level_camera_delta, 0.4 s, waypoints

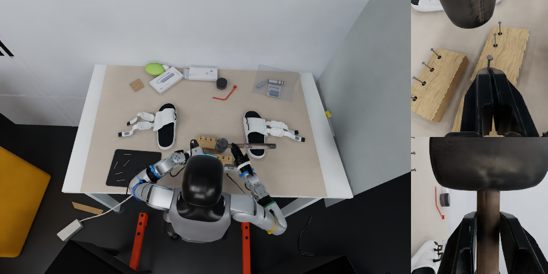R 139 901 448, -44 -12 89, 6 -99 -11, 20. L 23 951 421, 82 48 33, 25 22 -94, 1. Camera 1037, 2 88 48, 100 -2 0

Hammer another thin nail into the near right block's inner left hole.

R500500500500500500480 L547524515481475479499
